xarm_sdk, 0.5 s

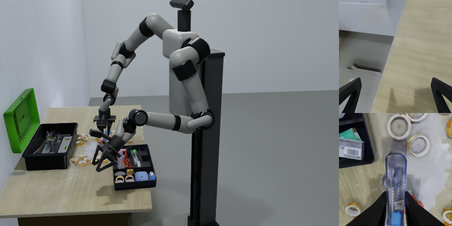R 381 -151 89, 1 1 -100, 93 -37 1, 22. L 512 271 151, 74 10 -66, -2 -98 -18, 89. Base. Camera 750 1572 836, -36 -87 -34, -92 38 0
right.set_servo_cartesian([381.0, -151.0, 88.7, 179.7, -0.9, 68.4])
right.set_gripper_position(210)
left.set_servo_cartesian([512.4, 270.9, 150.8, -165.0, -46.6, -12.2])
left.set_gripper_position(841)
base.move(0.0, 0.0, 0.0)

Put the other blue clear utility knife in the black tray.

right.set_servo_cartesian([351.2, -115.4, 87.2, 179.3, 0.5, 70.3])
right.set_gripper_position(0)
left.set_servo_cartesian([512.2, 271.0, 150.9, -165.1, -46.5, -12.2])
base.move(-0.2, -0.1, 0.0)
